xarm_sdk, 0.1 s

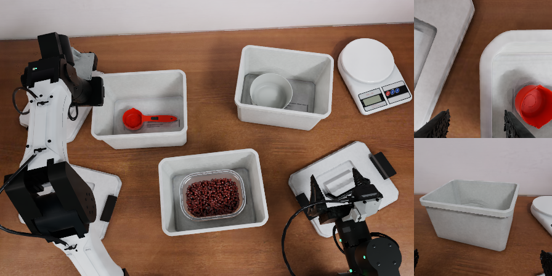R 241 -219 186, 99 15 -7, 14 -99 -7, 87. L 487 342 123, 31 1 -95, -1 -100 -1, 39. Camera 82 26 913, 33 3 -94, -3 -100 -4
right.set_servo_cartesian([241.1, -218.9, 185.9, -138.7, -84.3, -32.8])
right.set_gripper_position(850)
left.set_servo_cartesian([486.7, 341.9, 123.2, -179.2, -18.0, -0.6])
left.set_gripper_position(382)

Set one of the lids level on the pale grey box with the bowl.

right.set_servo_cartesian([241.1, -218.9, 185.6, -138.5, -84.4, -33.0])
right.set_gripper_position(514)
left.set_servo_cartesian([486.7, 340.8, 126.9, -179.8, -18.1, -0.2])
left.set_gripper_position(387)
